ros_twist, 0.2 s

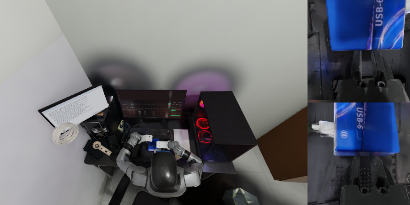R 271 22 67, 28 62 -74, 94 -2 33, 15. L 277 127 59, -3 -51 -86, -100 1 3, 14. Camera -114 37 1086, 64 4 -77, 3 -100 -3

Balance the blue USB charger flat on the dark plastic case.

right_twist: {linear: {x: 0.002, y: 0.066, z: 0.001}, angular: {x: -0.01, y: 0.01, z: 0.10}}
right_gripper: {position: 0.015}
left_twist: {linear: {x: -0.006, y: 0.070, z: -0.001}, angular: {x: -0.01, y: 0.01, z: 0.07}}
left_gripper: {position: 0.015}
